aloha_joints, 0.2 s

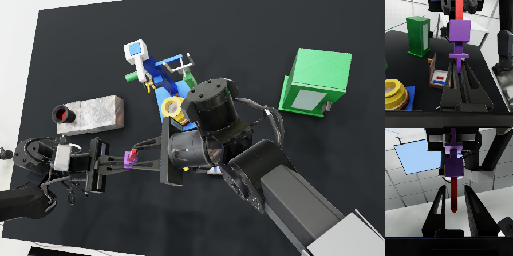R joints 39 97 -93 18 49 146, 325 13 284, -12 97 -21, -98 -9 16, 25. L joints -26 92 -36 -66 -60 9, 312 59 220, 9 -99 3, -99 -9 15, 5. Camera 302 -190 703, 17 24 -96, 5 -97 -23
[-0.451, 1.600, -0.633, -1.146, -1.056, 0.162, 0.05, 0.683, 1.685, -1.621, 0.317, 0.857, 2.544, 0.27]

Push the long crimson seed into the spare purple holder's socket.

[-0.451, 1.600, -0.633, -1.146, -1.056, 0.162, 0.00, 0.664, 1.669, -1.626, 0.331, 0.871, 2.535, 0.30]
